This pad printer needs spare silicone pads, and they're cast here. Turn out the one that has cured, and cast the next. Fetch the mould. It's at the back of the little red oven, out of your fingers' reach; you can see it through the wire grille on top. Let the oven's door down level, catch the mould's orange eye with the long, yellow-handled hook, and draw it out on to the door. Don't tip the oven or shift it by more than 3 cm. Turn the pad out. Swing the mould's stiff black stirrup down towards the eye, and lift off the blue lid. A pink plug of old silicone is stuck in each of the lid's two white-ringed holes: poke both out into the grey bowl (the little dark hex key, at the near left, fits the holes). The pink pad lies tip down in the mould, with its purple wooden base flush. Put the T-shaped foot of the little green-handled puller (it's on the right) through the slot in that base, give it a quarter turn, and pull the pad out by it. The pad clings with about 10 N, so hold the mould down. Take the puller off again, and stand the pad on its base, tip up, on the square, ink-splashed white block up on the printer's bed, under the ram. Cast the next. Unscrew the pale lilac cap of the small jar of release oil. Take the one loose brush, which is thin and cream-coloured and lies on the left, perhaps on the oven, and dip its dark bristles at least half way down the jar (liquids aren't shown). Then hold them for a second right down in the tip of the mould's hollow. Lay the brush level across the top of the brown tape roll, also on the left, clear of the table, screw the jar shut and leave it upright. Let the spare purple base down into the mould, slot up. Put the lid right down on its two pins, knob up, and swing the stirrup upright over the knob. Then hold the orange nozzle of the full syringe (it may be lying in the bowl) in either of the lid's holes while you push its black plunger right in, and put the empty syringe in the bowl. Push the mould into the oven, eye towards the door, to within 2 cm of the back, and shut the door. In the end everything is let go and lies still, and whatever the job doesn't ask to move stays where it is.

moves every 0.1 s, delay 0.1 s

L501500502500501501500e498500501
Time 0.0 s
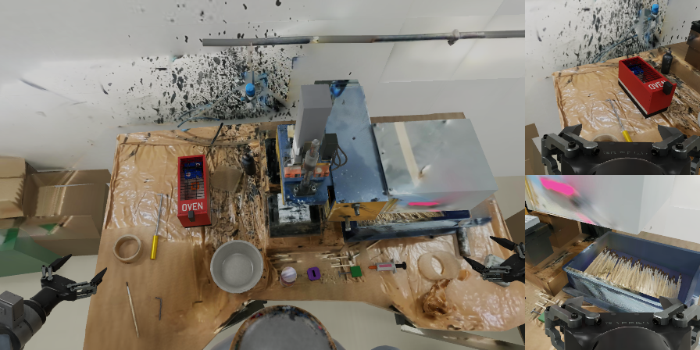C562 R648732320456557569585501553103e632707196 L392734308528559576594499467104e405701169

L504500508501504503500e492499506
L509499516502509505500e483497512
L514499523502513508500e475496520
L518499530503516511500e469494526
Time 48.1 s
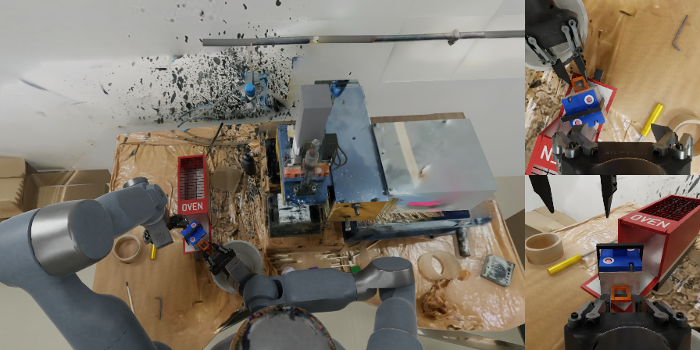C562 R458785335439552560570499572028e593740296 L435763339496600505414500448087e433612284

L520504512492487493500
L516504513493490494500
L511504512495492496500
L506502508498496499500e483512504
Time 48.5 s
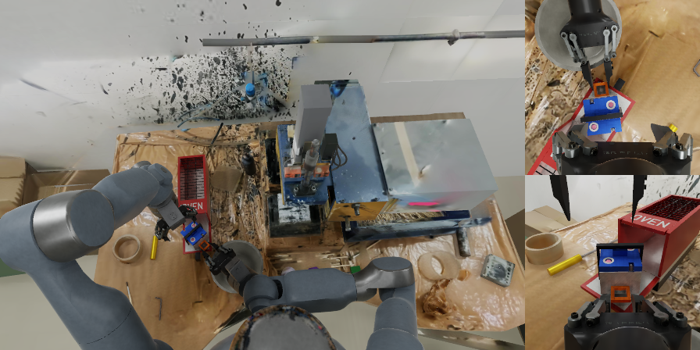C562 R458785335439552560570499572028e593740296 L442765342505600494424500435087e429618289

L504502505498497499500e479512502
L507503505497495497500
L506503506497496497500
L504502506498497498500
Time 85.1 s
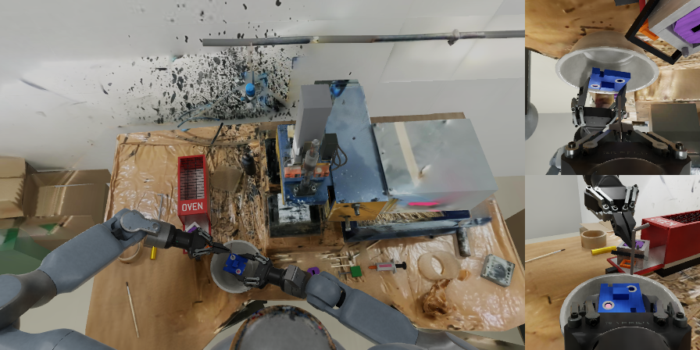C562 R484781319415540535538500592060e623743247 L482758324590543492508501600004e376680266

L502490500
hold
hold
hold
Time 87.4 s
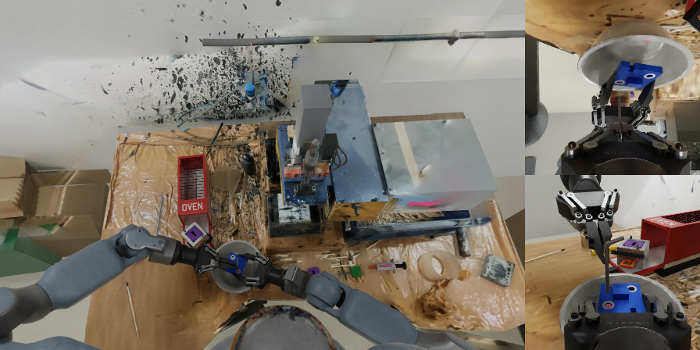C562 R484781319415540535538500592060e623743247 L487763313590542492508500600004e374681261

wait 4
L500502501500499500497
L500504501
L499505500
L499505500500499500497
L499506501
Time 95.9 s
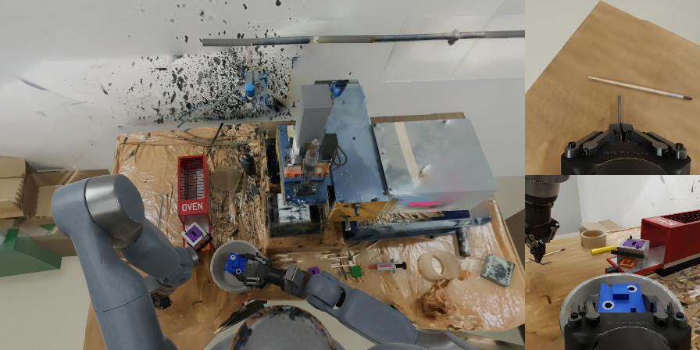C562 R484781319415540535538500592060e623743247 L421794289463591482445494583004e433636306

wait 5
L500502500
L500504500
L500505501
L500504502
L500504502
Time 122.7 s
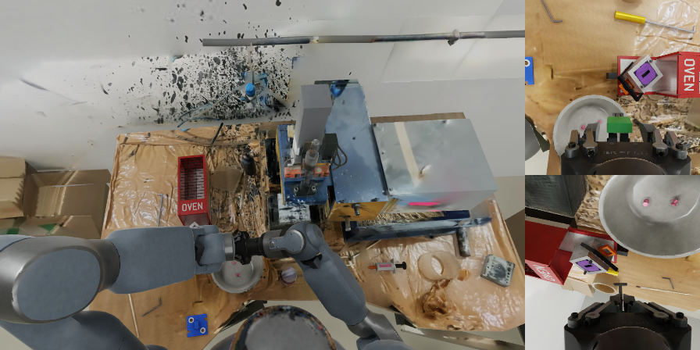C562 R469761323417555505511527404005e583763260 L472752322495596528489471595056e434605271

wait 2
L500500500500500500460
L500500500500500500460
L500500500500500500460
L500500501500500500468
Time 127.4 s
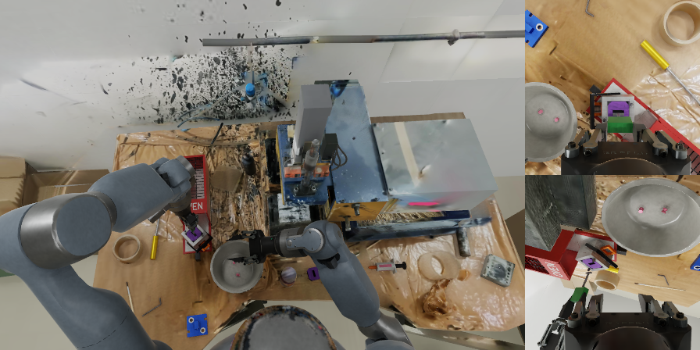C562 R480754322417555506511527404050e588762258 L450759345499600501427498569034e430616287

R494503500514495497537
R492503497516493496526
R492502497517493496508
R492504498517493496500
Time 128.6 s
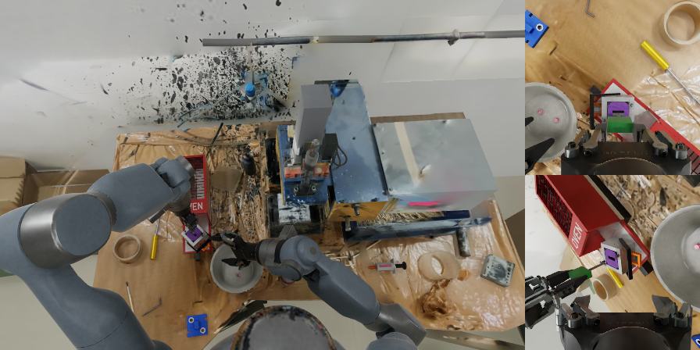C562 R469759325423559523544576453086e595756267 L450759344499600501427498569034e429616287

R492508502515491495500
R494508504516493494500
R494508503516493494500
R494506502515492494500
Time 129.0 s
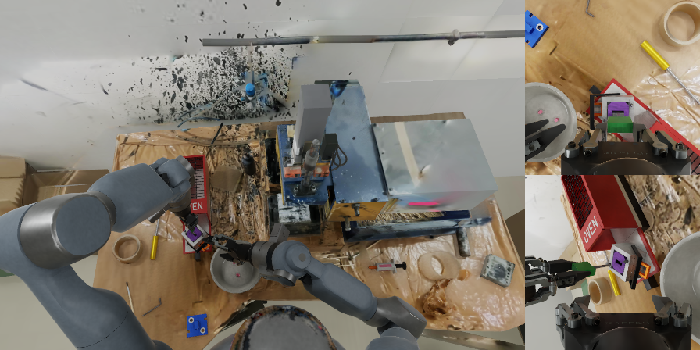C562 R465762326425559528555580478086e596754272 L450759344499600501427498569034e429616287

R495506503515493494500
R496506503516494494500
R497506502516493493500
R497505502515493492500e502491515
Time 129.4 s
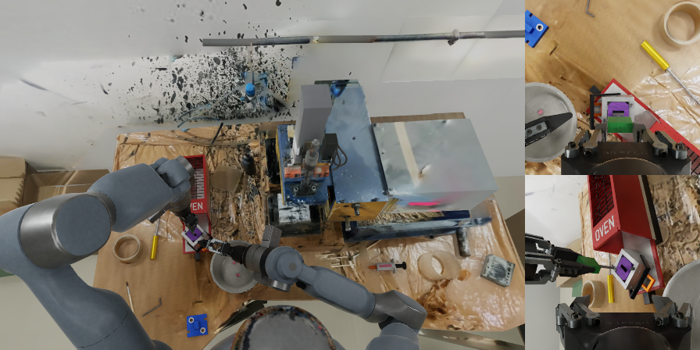C562 R463763328427559535564577502086e597752276 L450759344499600501427498569034e429616287

R498504504515494492500
R499504503516494492500
R499504503516495492500
R499503502515495491500
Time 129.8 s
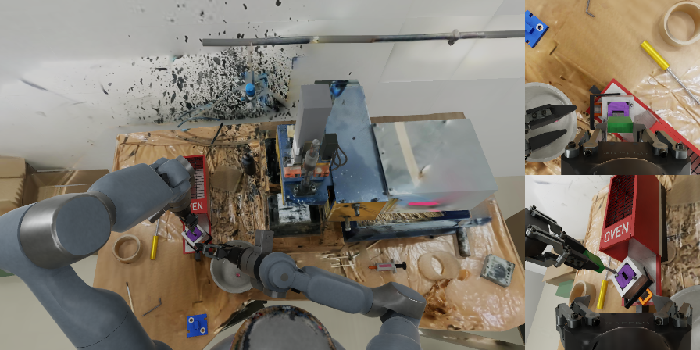C562 R463764330432559543572565524086e597749281 L450759344499600501427498569034e429616287

R499502501515494491500
R497501501515493491500
R497504501514493491500
R497505503514493491500
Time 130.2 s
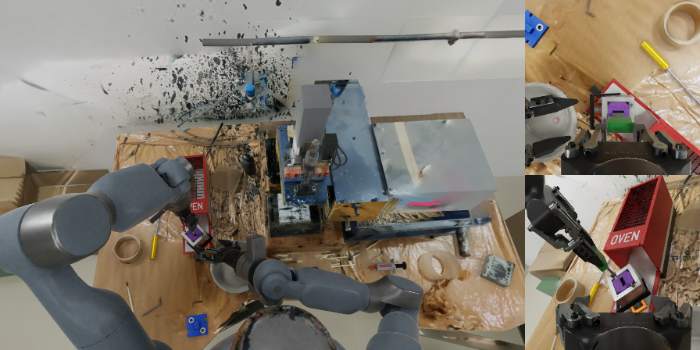C562 R462765331435558550576548544086e596747286 L450759344499600501427498569034e429616287

R497506502514493490500
R496506502514493490500
R495506503513492490500
R496507503512493491500
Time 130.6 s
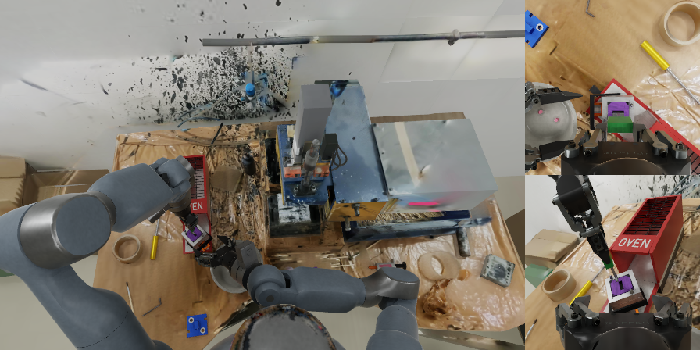C562 R460767332438557554576526559086e594744291 L450759344499600501427498569034e429616287

R496506503511494492500
R497506500508494494500
R497504502508495494500e498486517
R498506503509495493500e496483520
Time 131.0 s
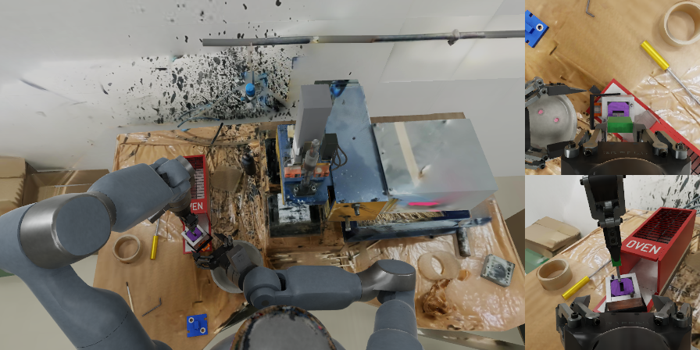C562 R459769333439556557573510568086e593741296 L450759344499600501427498569034e429616287

R497505504510495493500
R498504502505497496500
R500502500
hold
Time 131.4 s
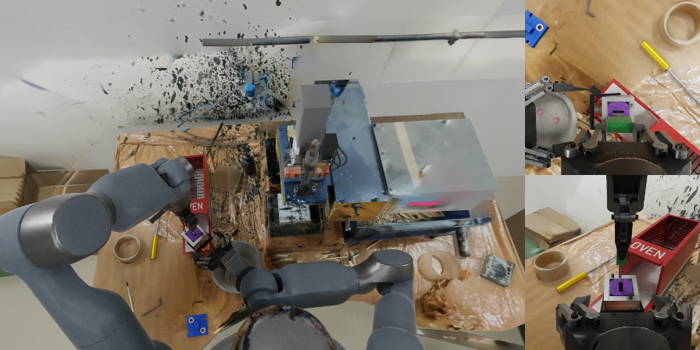C562 R458770334440554559570500572086e591737301 L450759344499600501427498569034e429616287

hold
R496508506
R492514510
R493516512
R495511508e496494507
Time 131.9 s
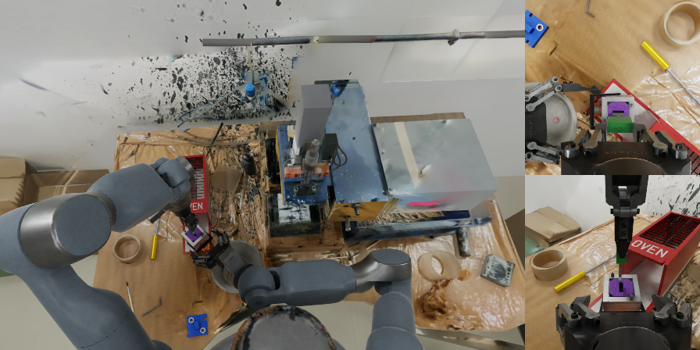C562 R455774337440555558569500572086e590737302 L450759344499600501427498569034e429616287

R496509506e496493508
R495507506
R496508505
R496506504
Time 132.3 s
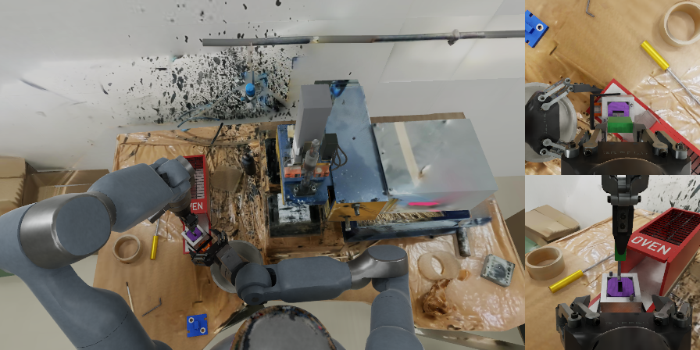C562 R453776339440555558570500572086e588736303 L450759344499600501427498569034e429616287

R497505504
R497505503
R497505504
R497505503
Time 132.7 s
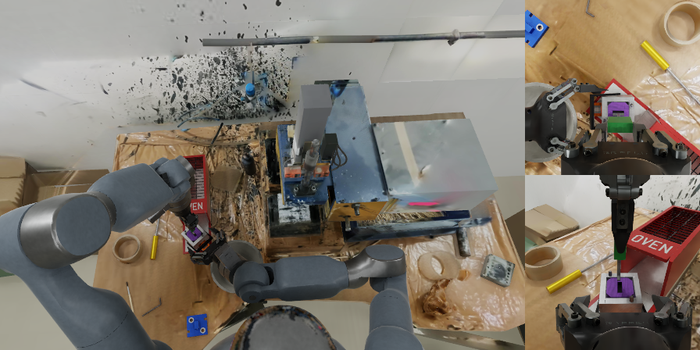C562 R452778340440555558570500572086e587736303 L450759344499600501427498569034e429616287

R498503502
hold
hold
hold
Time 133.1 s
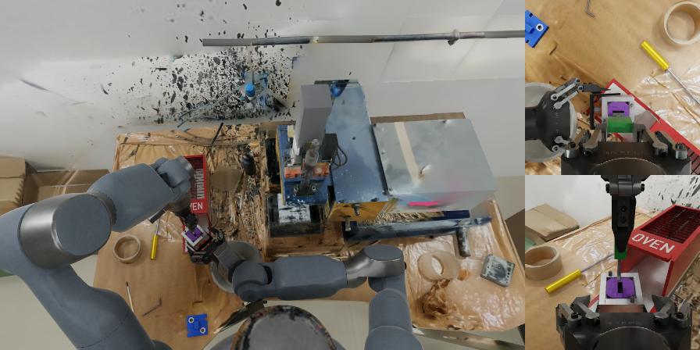C562 R452779341440555558570500572086e586736304 L450759344499600501427498569034e429616287

hold
R500500500500500500460
R500500500500500500460
R500500500500500500460
R500500500500500500460
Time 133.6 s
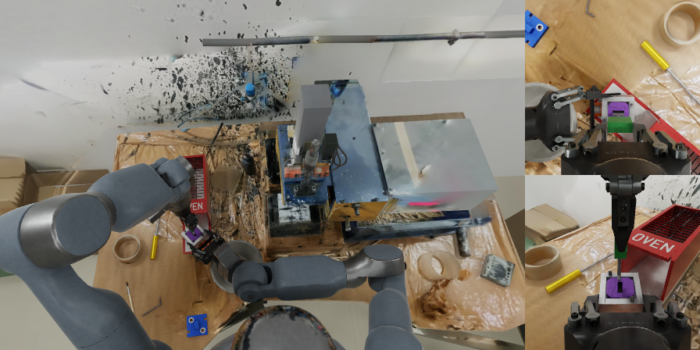C562 R452779341440555558570500572060e586736304 L450759344499600501427498569034e429616287

R500500500500500500460
R500500500500500500460
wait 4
L500502500
L500504501
L500505501e513498505
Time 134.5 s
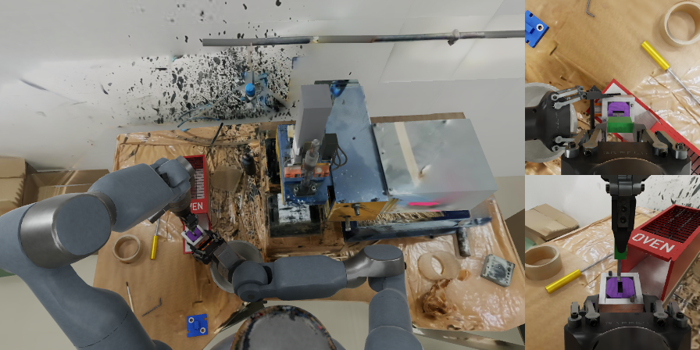C562 R452779341440555558570500572060e586736304 L450760344499600501427499568034e430616287

L500505501e515497505
L499505501
L500505500
L500505501500500499490
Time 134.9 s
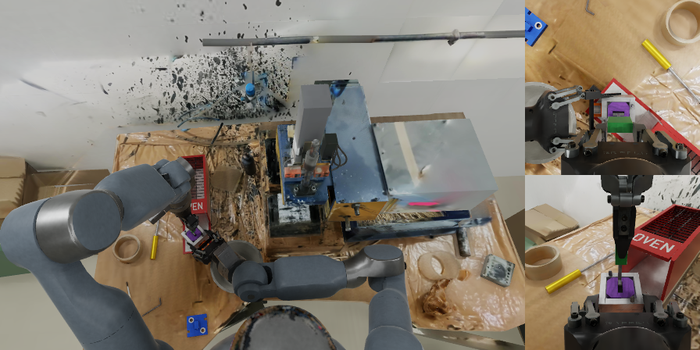C562 R452779341440555558570500572060e586736304 L450762345499600501427499568034e433616289

L500505501
L499505500e505501503
L500504501e506500503
L500503500
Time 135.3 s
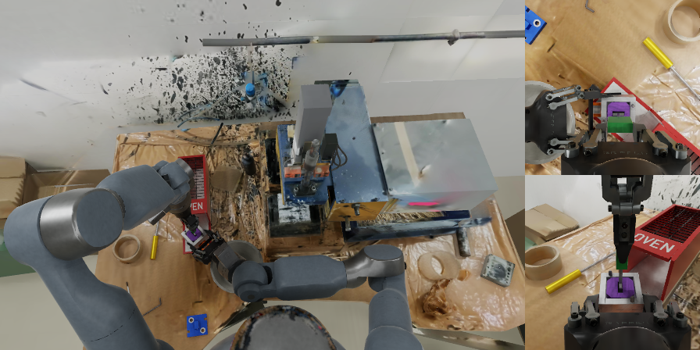C562 R452779341440555558570500572060e586736304 L450764345500600501427499568034e433617290

L500503500
L500503500
L500503500
L500503500
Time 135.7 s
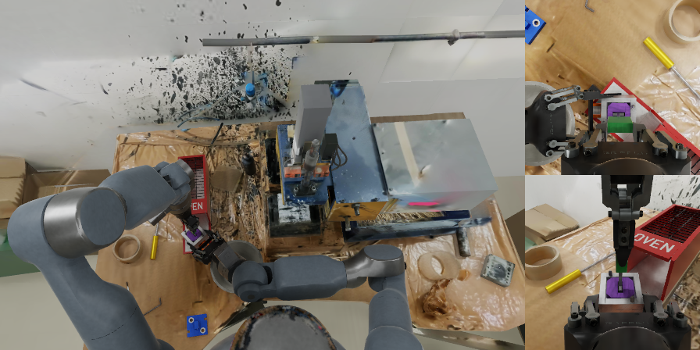C562 R452779341440555558570500572060e586736304 L450765345500600501427500568034e434617291

L500504500
L500504501
L500503501
L500502501
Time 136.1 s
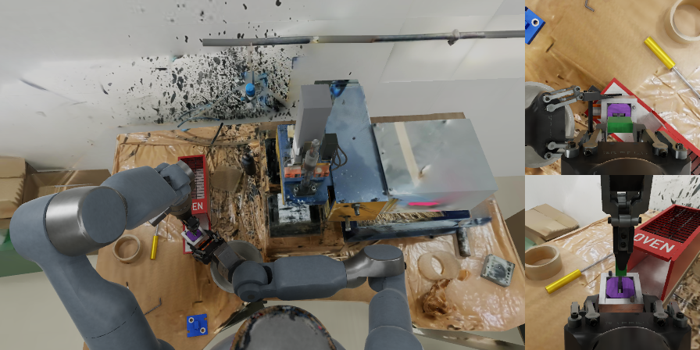C562 R452779341440555558570500572060e586736304 L450766345500600501427500568034e434618291

L500503500
L500503500
L500503500
L500503500
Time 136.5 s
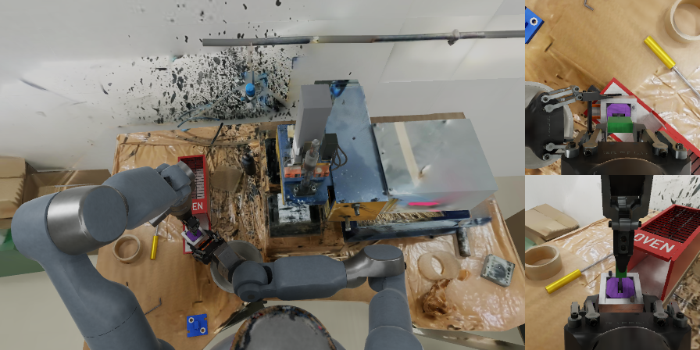C562 R452779341440555558570500572060e586736304 L450767345500600501427500568034e434619292

L500504500
L500500500
hold
L500499500
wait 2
L500498500
L500498500
L500498500500522500490
L500499499500545500490
L502499499500551499490
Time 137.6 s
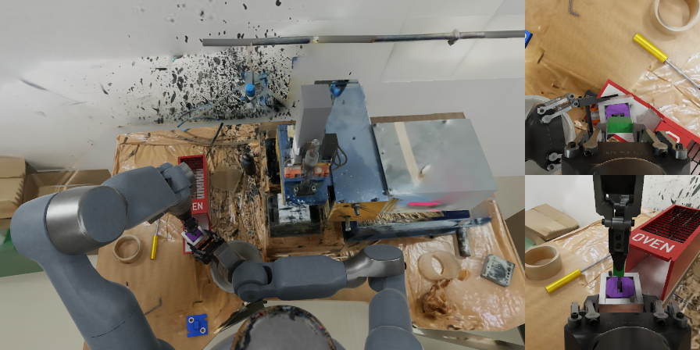C562 R452779341440555558570500572060e586736304 L450766344500600501454499589034e433619292

L502500499500551499490e488503497
L500500499500550499490e486503497
L503501499500550498490
L502500499500551499490
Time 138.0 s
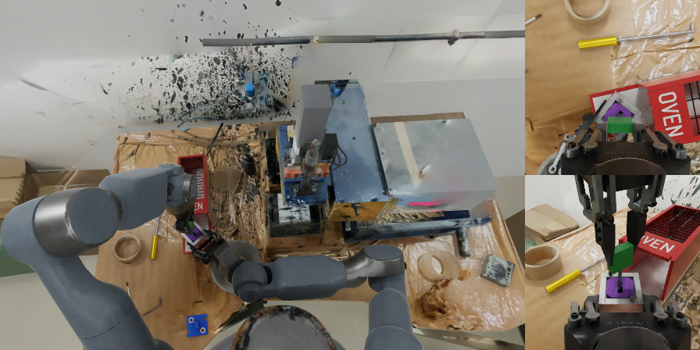C562 R452779341440555558570500572060e586736304 L450766343502600501530499595034e430619291

L501500498500551500490
L501499499500528500490e489503497
L502498499500505500490e485504496
L502496500
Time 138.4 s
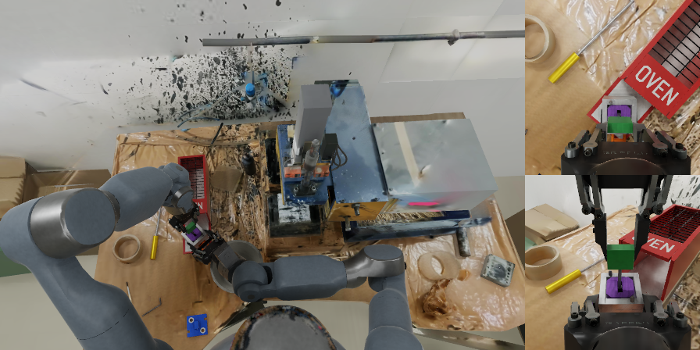C562 R452779341440555558570500572060e586736304 L450766342502600500567499574034e428619290

L502493499
L502489500
L502487501
L502482501e493494488
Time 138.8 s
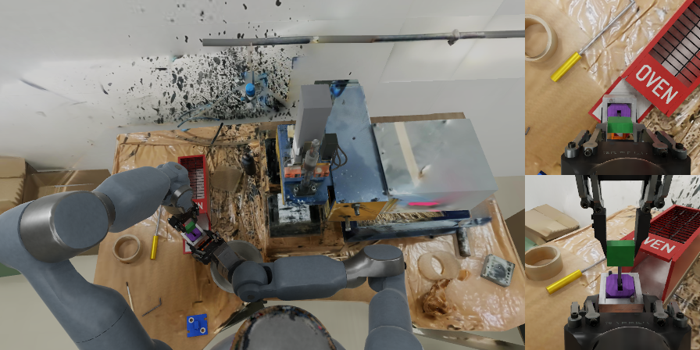C562 R451779340440555558570500572060e586736304 L450763341502600499568499574034e426618288

L501480500e492494486
L502469501
L503460501
L502451503
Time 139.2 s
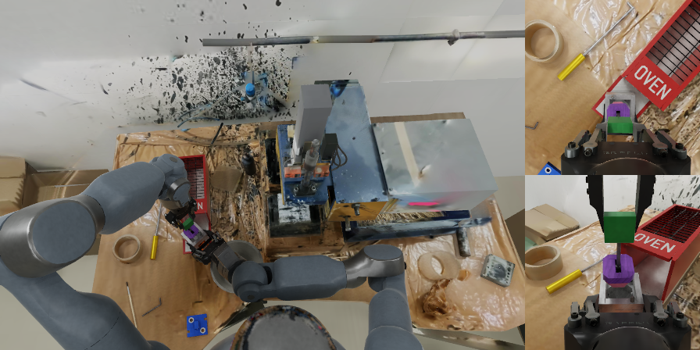C562 R451779340440555558570500572060e586736304 L450751341502600499568500574034e425614281

L501447503
L501466505
L501489504
hold
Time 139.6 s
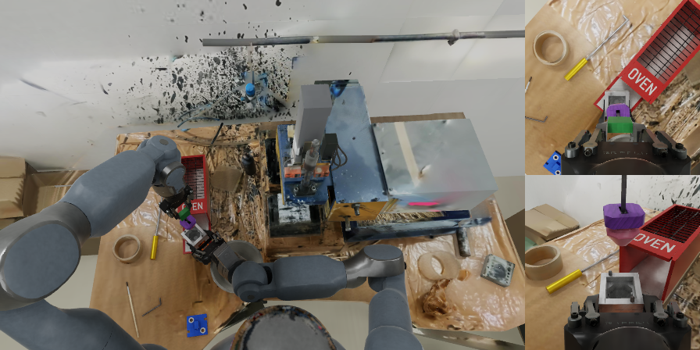C562 R451779340440555558570500572060e586736304 L450737342502600500568499574034e425609274

hold
hold
hold
hold
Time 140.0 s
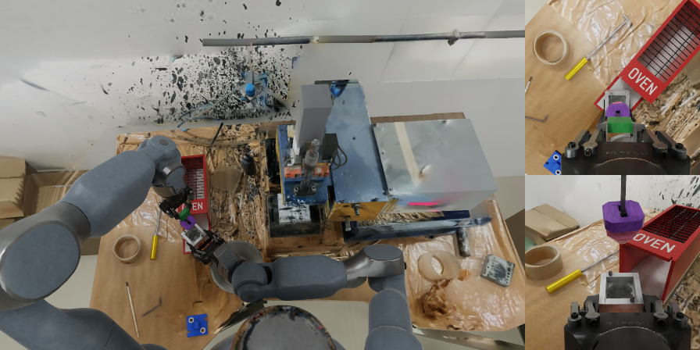C562 R451779340440555558570500572060e586736304 L450738341502600500568499574034e425609274

hold
hold
hold
hold
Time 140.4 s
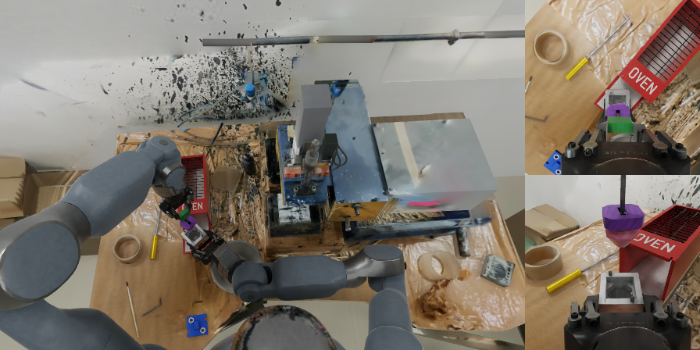C562 R451779340440555558570500572060e586736304 L450738341502600499568499573034e425609274

hold
hold
hold
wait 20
R500500500500500500519
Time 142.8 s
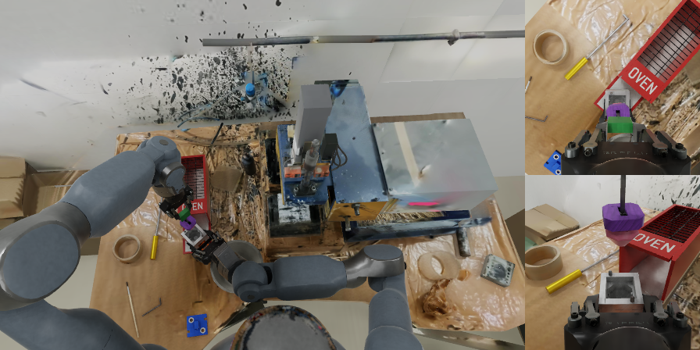C562 R451779340440555558570500572060e586736304 L450738341502600500568499573034e425609274

R500500500500500500519
R500499500500500500517
R500500499500499500506
R510486490503499504500
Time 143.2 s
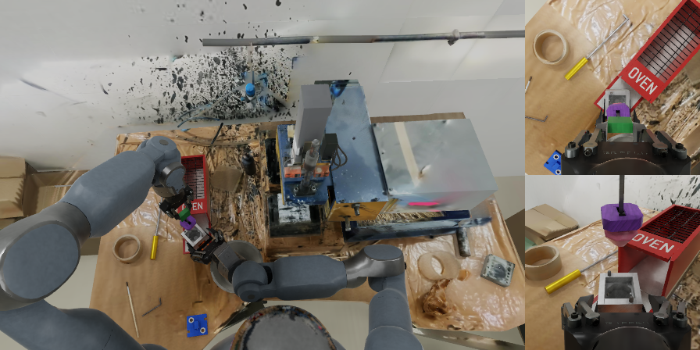C562 R452779341440555558570500572078e588736303 L450738341502600500568499573034e425609274

R519473481505498507500
R513473479507497510500
R504475487509496513500
R500483492509496513500
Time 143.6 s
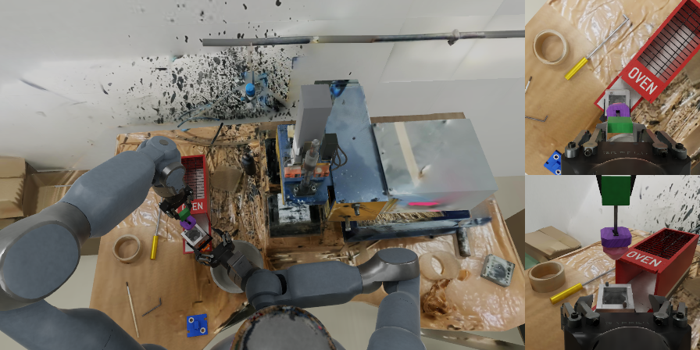C562 R457767337432538563568500574078e597735300 L450738341502600500568499573034e425609274

R500485496510497513500
R499487497510496513500
R499488499509496512500
R500487500509497512500
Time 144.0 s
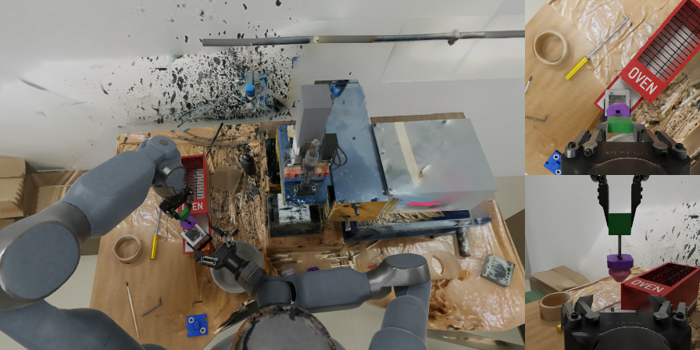C562 R457759337424513563564500577078e602735296 L450738341502600500568499573034e425609274

R499487499510497513500e502509489
R499489499510497512500e499511489
R500488502509498512500
R499493501505499508500
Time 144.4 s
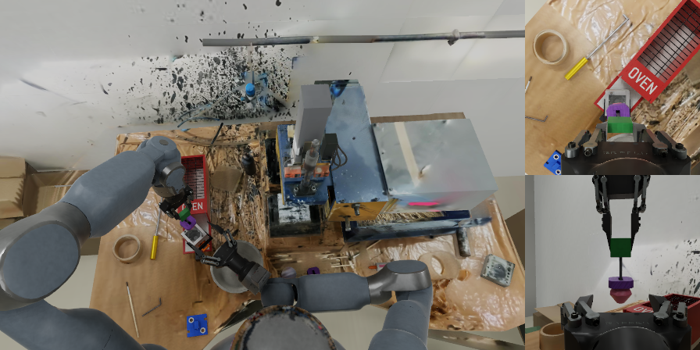C562 R457752337421488560561499579078e602737293 L450738341502600500568499573034e425609274

R498501499
R498500498
R498499498
R498499498
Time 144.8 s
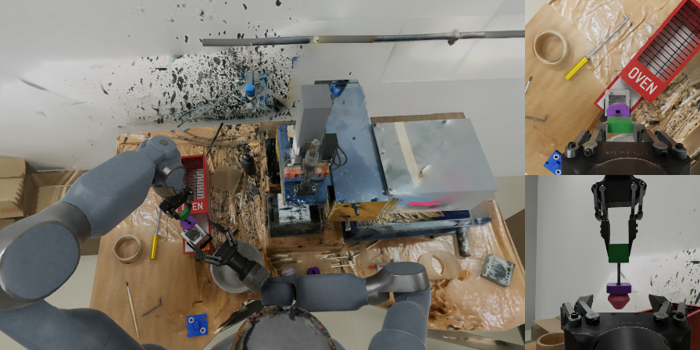C562 R457753337422486560561500579078e602738293 L450738341502600500568499573034e425609274

R498499498
R498499498
R498499498
R498500498
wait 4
R494499504500499499482
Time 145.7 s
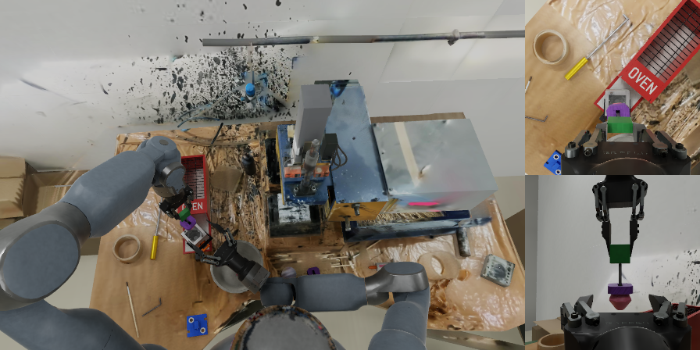C562 R457753337421485560561500579078e601739293 L450738341502600500568499573034e425609274

R489498508500499499482
R489495511501500500488
R493497508
R494499506
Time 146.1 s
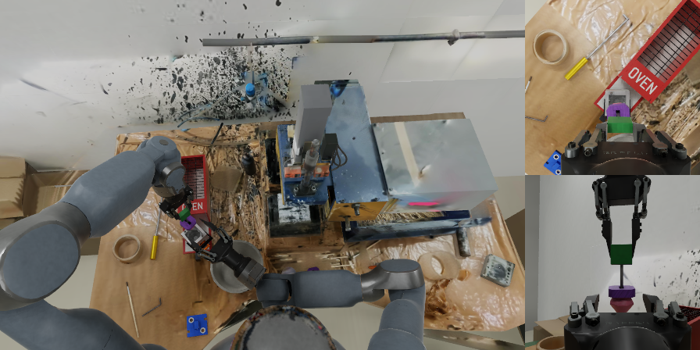C562 R453752340421486559560500580061e598739295 L450738341502600500568499573034e425609274

R494499505
R494498505
R495498506
R495498505
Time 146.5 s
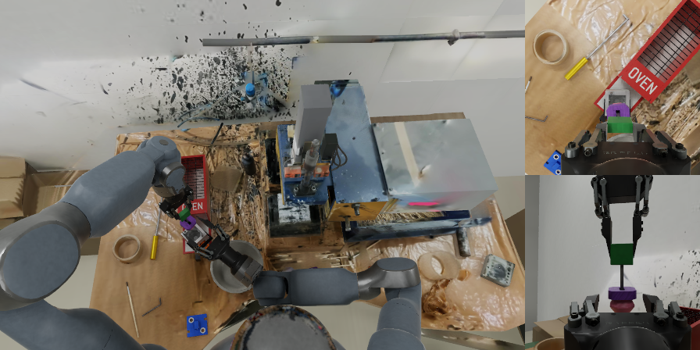C562 R450752341421486559560500580061e596739296 L450738341502600500568499573034e425609274

R495499505
R496499504
R498499503
R500499502
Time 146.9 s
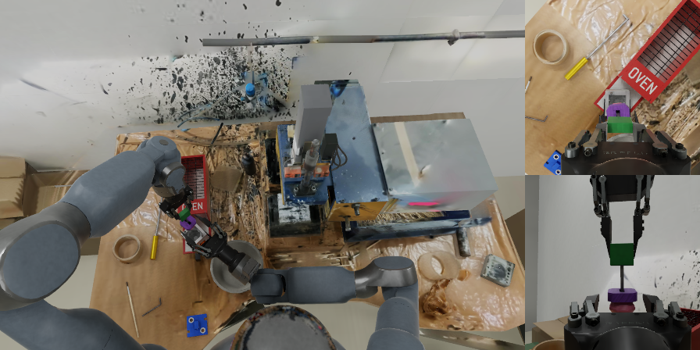C562 R449751342421486559560500580061e595739297 L450738341502600500568499573034e425609274

hold
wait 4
R500500501500500500460
R500500500500500500460
R500500500500500500460
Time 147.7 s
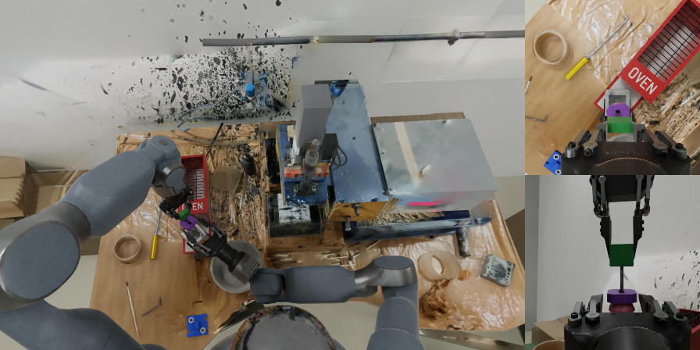C562 R449751343421486559560500580040e595739297 L450738341502600499568499573034e425609274

R500500500500500500462
R500500500500500500462
R500500500500500500462
hold
